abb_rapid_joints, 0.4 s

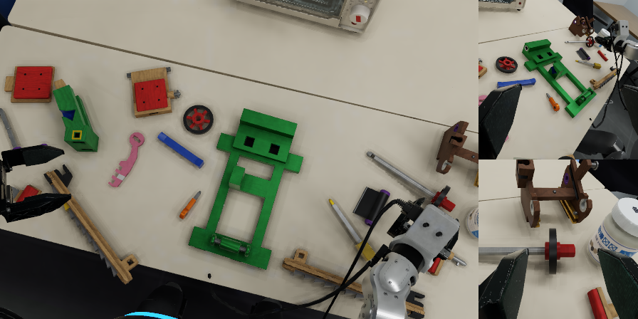R joints -17 -23 -21 -29 28 60 -27, 318 -324 83, 80 -48 -37, -45 -88 18, 53. L joints -2 75 53 -4 -60 72 -74, 223 226 217, 47 -85 -25, -71 -53 46, 82. Camera 143 -40 808, 25 6 -97, 23 -97 0
T_ROB_R: MoveAbsJ [-16.9,-23.4,-21.5,-28.7,28.3,60.4,-26.9], vmax, fine, tool0;
T_ROB_R: g_MoveTo 53.4;
T_ROB_L: MoveAbsJ [-2.0,75.1,52.9,-4.3,-59.7,72.2,-74.5], vmax, fine, tool0;
T_ROB_L: g_MoveTo 81.8;

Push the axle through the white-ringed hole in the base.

T_ROB_R: MoveAbsJ [-17.6,-24.0,-18.4,-18.1,25.1,48.6,-22.0], vmax, fine, tool0;
T_ROB_R: g_MoveTo 32.1;
